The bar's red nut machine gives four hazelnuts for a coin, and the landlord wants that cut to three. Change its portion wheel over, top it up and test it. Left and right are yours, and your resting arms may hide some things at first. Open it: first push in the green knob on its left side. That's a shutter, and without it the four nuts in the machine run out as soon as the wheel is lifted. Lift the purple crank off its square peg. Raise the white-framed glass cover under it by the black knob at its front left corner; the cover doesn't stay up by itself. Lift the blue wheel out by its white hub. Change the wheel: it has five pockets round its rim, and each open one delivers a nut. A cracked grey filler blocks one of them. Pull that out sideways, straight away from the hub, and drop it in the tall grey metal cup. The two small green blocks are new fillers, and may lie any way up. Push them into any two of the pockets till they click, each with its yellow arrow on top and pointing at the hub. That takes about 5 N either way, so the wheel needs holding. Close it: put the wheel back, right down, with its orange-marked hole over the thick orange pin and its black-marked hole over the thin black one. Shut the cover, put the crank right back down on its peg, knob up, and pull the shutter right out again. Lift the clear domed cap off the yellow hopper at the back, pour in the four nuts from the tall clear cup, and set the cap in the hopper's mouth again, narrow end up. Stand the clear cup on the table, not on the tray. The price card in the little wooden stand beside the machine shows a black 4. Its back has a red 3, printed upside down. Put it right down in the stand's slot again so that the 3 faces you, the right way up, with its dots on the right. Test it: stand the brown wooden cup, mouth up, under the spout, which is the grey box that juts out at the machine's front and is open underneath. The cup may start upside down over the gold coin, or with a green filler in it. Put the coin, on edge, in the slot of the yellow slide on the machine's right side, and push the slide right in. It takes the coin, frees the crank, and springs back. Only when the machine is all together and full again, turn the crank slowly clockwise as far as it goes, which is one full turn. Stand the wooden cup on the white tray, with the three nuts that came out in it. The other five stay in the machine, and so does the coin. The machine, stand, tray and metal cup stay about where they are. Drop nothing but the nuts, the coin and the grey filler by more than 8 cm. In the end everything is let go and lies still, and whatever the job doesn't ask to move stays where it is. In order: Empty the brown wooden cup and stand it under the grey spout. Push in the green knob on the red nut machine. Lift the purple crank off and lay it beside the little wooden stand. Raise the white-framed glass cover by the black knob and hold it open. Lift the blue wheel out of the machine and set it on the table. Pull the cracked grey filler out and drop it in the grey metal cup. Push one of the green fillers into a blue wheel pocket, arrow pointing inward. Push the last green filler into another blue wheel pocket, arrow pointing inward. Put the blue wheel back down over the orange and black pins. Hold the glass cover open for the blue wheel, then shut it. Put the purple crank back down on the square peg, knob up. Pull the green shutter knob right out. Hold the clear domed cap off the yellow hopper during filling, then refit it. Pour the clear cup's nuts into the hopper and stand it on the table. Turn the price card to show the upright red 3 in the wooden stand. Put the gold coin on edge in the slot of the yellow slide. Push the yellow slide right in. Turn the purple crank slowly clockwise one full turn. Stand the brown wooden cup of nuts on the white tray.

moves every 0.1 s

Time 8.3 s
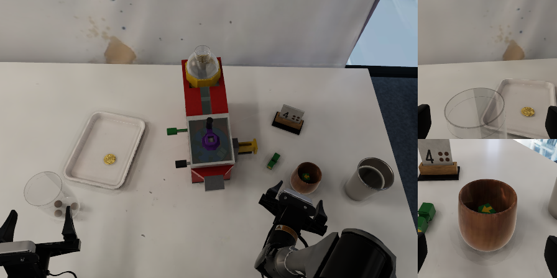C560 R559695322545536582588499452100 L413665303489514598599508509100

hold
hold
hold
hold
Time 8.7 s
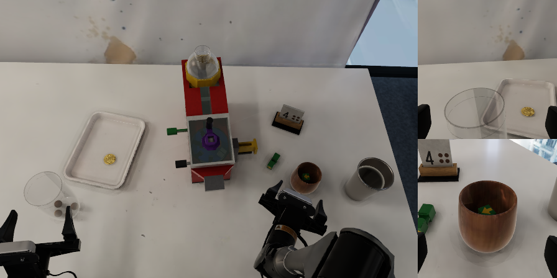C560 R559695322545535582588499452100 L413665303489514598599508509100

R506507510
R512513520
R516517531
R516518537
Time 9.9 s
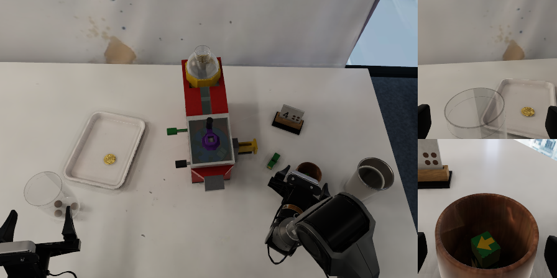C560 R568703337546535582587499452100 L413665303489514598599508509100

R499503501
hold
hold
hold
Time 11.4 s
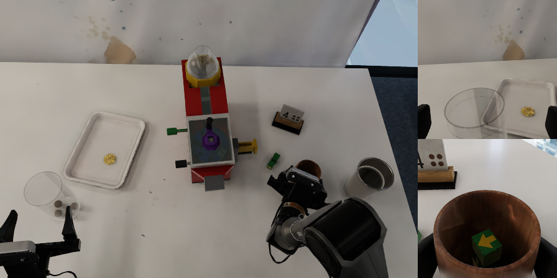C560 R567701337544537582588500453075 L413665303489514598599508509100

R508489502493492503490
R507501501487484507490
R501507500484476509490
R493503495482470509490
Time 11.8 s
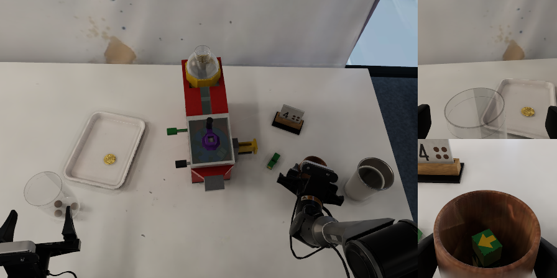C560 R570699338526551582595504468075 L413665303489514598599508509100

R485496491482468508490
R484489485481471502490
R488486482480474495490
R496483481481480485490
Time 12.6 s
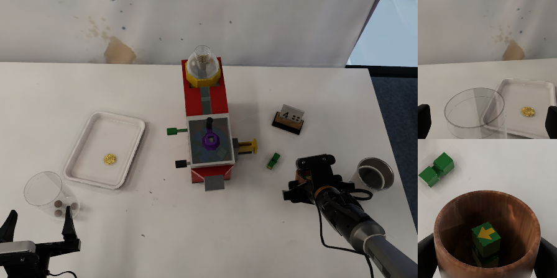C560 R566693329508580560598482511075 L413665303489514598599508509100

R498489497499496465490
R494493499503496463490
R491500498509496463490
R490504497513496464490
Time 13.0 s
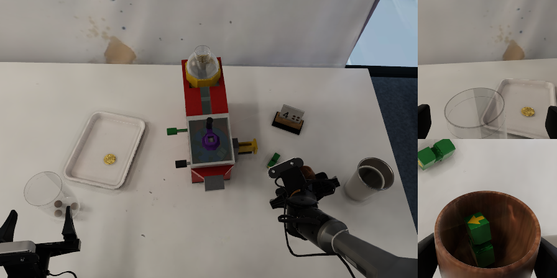C560 R563693328530573561585450518075 L413665303489514598599508509100

R497505494517495466490
R503505491518494467490
R506502493512492472490
R506500496506491475490
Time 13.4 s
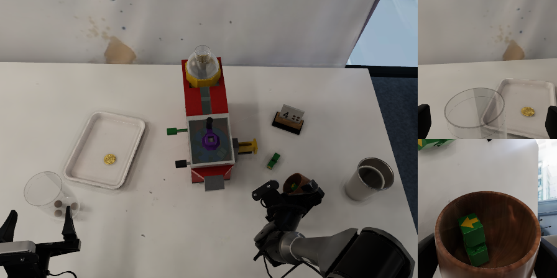C560 R562697325548548573557420515075 L413665303489514598599508509100

R504503498495487472490
R504507499486483467490
R503507499481481463490
R503506499479481463490
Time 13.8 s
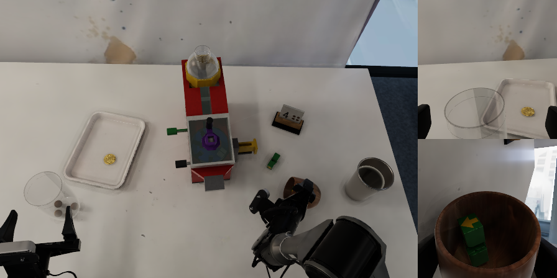C560 R563701325550545574525411537075 L413665303489514598599508509100

R503503499480481463490
R503501499480482464490
R503498499482483466490
R503497499483484469490
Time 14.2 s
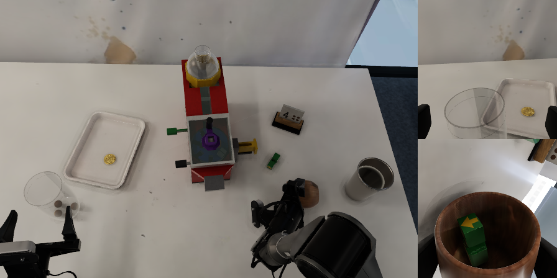C560 R563702325550546573490419557075 L413665303489514598599508509100

R503494500485485471490
R503493500486486473490
R503492499487487473490
R503491499487487474490
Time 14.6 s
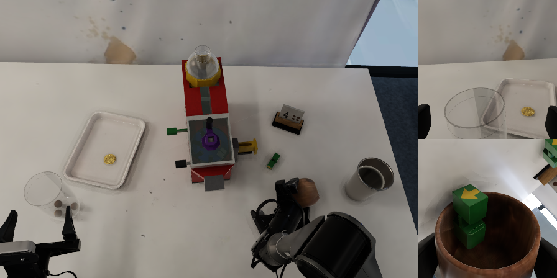C560 R563702325551546573459438567075 L413665303489514598599508509100

R503491499487487474490
R503492499487487475490
R503493499487488475490
R503495499487488475490
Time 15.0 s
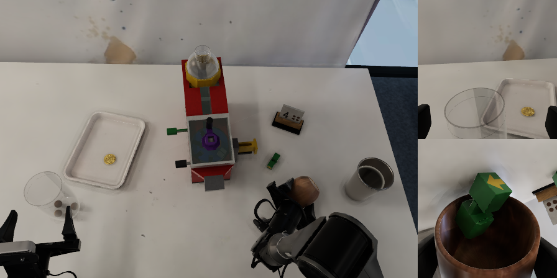C560 R563701325551546573434466567075 L413665303489514598599508509100

R503496499487488475490
R503496499487488475490
R503496499489489478490
R503497499491491481490
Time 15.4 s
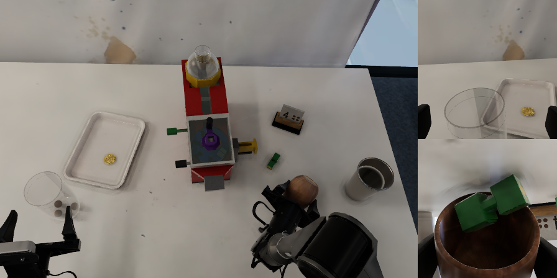C560 R563701325552545572421492561075 L413665303489514598599508509100

R503497500495494487490
R503496499498497492490
R503496500500498495490
R503496499501499496490
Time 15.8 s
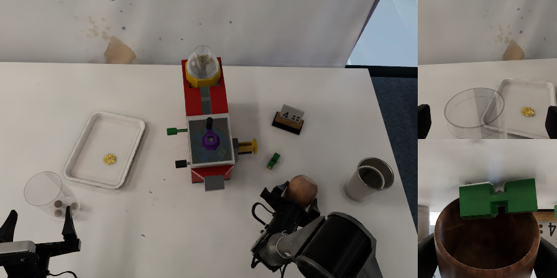C560 R562701326552545572419499559075 L413665303489514598599508509100

R503486499501499496490
R503477499501499496490
R503471499501500497490
R504471498
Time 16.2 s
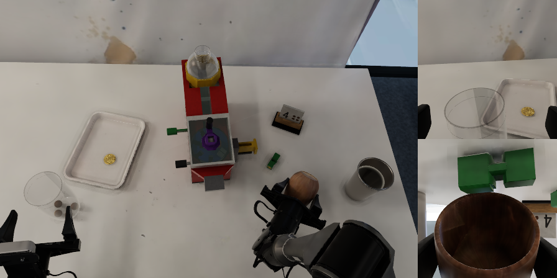C560 R562696326551544574417501556075 L413665303489514598599508509100

R504480498
R503488499
R502493499
R502494500
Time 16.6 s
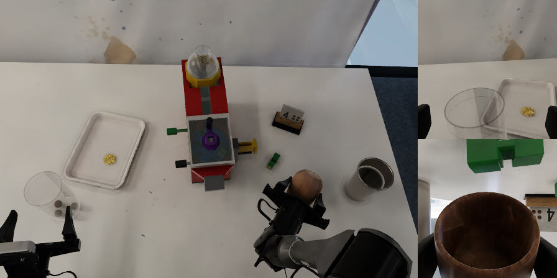C560 R563692325552544573418502557075 L413665303489514598599508509100

R501496500
R500497500
hold
hold
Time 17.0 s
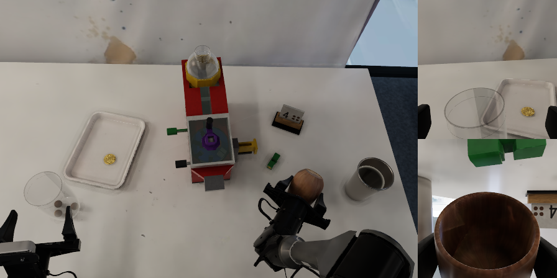C560 R563691325553543573419502558075 L413665303489514598599508509100

hold
hold
R500496500505504508490
R500492500510508515490
R500487500517513526490
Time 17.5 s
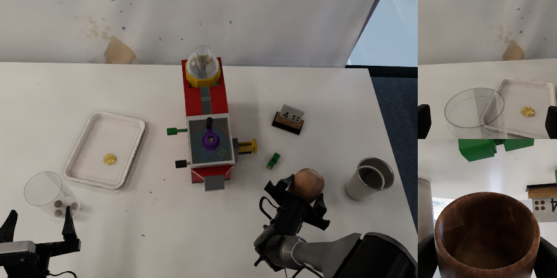C560 R563690325552543573422491561075 L413665303489514598599508509100

R500484500520517532490
R495486499516518537490
R491490498510518539490
R485500494502516540490
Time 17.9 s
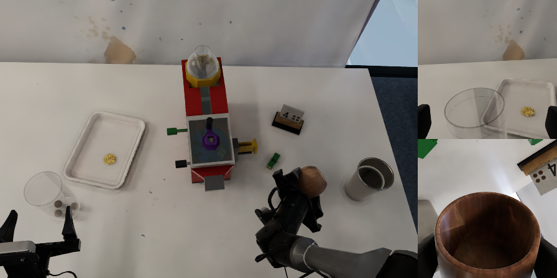C560 R561684325549549572446453569075 L413665303489514598599508509100

R481507492497514541490
R476514488493512542490
R472517486491511542490
R466520484489510542490
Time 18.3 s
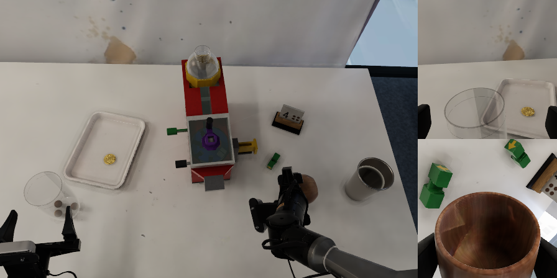C560 R556687321535569563478441577075 L413665303489514598599508509100

R461521483489509541490
R453521483489509542490
R447520483489509542490
R440518483490508543490
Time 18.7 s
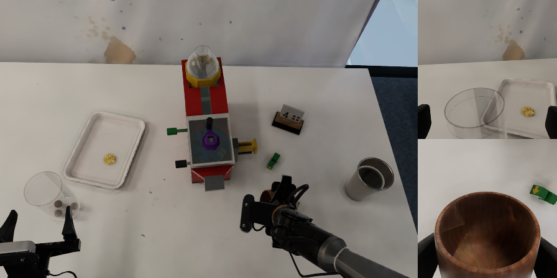C560 R545694315509586550513449585075 L413665303489514598599508509100

R435515484491508543490
R430512485492509543490
R426510486493509542490
R421506487495511541490
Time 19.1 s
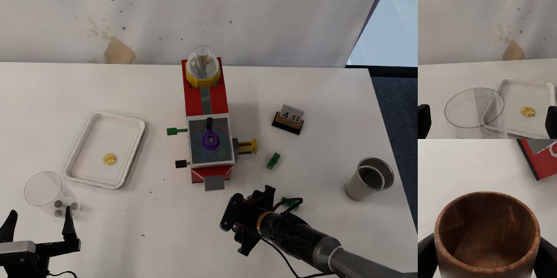C560 R521699309470586542544473586075 L413665303489514598599508509100

R417502489498512541490
R420497492502516539490
R426494496506521537490
R448494505510527530490
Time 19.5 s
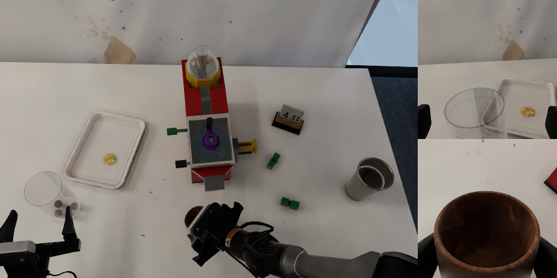C560 R497700304446571546560494580075 L413665303489514598599508509100

R467494510512530525490
R491494517514534518490
R508494521516538515490
R526495523516538510490
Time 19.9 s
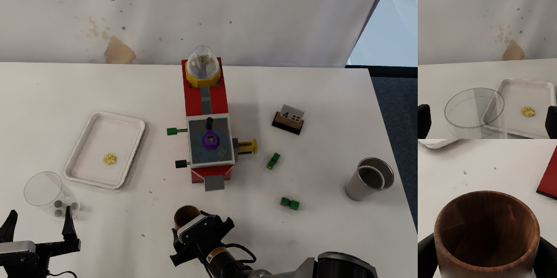C560 R490702306456552573586501552075 L413665303489514598599508509100

R537495523516536507490
R536495519513529504490
R532494515511522502490
R525494511509516501490
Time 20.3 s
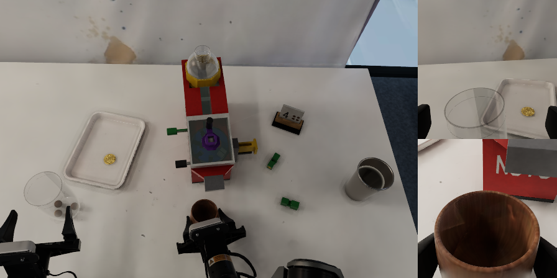C560 R499703310478543588597500524075 L413665303489514598599508509100

R520494508508512500490
R517493508508510500490
R516493507507510500490
R512493507507507500490
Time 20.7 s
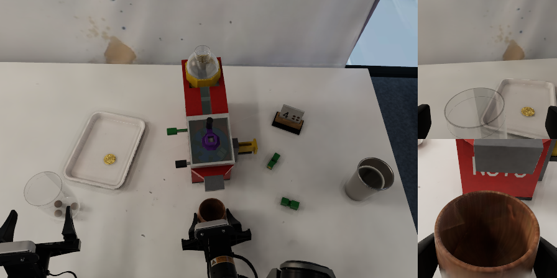C560 R503703311486541590599500516075 L413665303489514598599508509100

R508493506506505500490
R505493505506503500490
R504493505505502500490
R504493504505502500490
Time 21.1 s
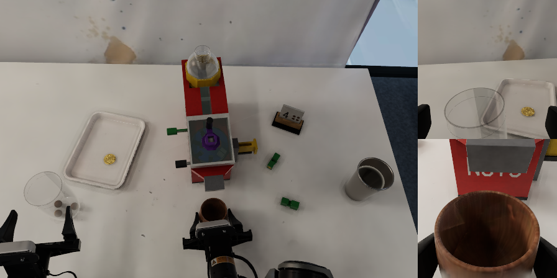C560 R504703311488540591599500513075 L413665303489514598599508509100

R504493505505502500490
R503494504505501499490
R502496502503501499490
R501498501
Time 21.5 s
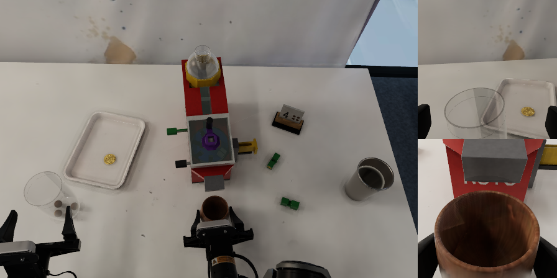C560 R505701312490536593599499512075 L413665303489514598599508509100

hold
hold
hold
R501504507
R502508514499500501490
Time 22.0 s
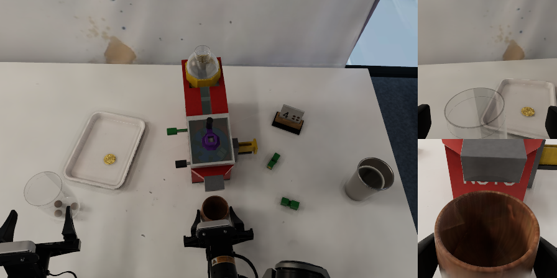C560 R505702313490536593599498511075 L413665303489514598599508509100

R500507522
R497504526
R494503528
R493503528
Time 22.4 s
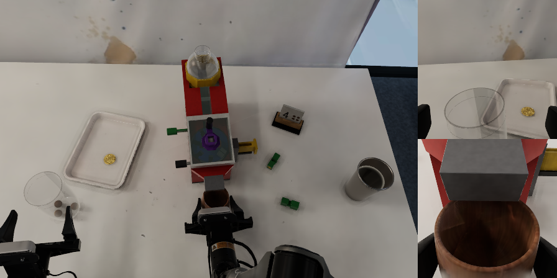C560 R505703321491535593600500510075 L413665303489514598599508509100

R494504523
R495506519499497499490
R496505511499497499490
R497504505
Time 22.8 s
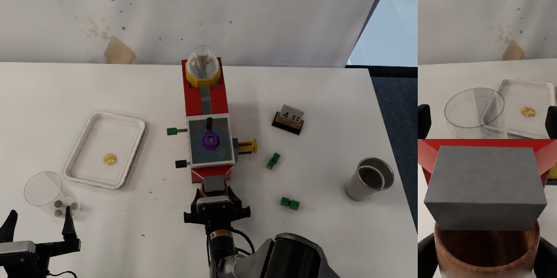C560 R505703327490535593599500511075 L413665303489514598599508509100

R498504501
R498504500
R499504500
R499504500
R499504500
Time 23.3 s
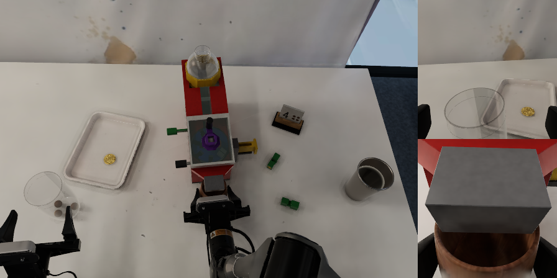C560 R504703327489535593599499512075 L413665303489514598599508509100

R499504500
R500504499
R500504499
R500503499
R500503499
R500503499
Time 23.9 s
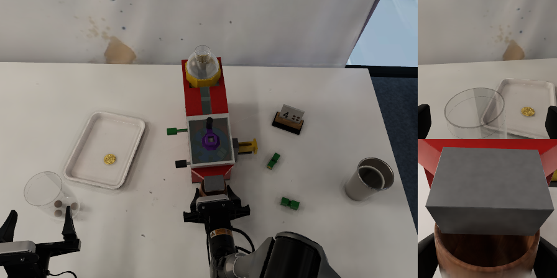C560 R504703327489535593599499512075 L413665303489514598599508509100

R500503499498500500517 L507500506495504501460
R500503499498500500517 L514499512489508502460
R502494486500500500512 L527496525481516504460
R505481475503501500500 L536493536476520505460
